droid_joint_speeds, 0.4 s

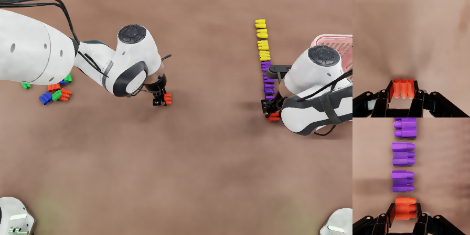R joints 23 12 3 -151 -1 163 26, 380 -333 17, 0 0 -100, 4 -100 0, 43. L joints -42 33 -5 -115 -9 155 -130, 430 60 18, 0 -16 -99, 100 3 0, 40. Camera -2 0 892, 38 1 -93, 3 -100 0

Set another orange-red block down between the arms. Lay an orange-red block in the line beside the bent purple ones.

[0.00, -0.01, 0.00, 0.01, 0.00, -0.02, 0.00, 0.44, -0.01, 0.01, 0.01, 0.01, 0.00, -0.01, -0.02, 0.40]
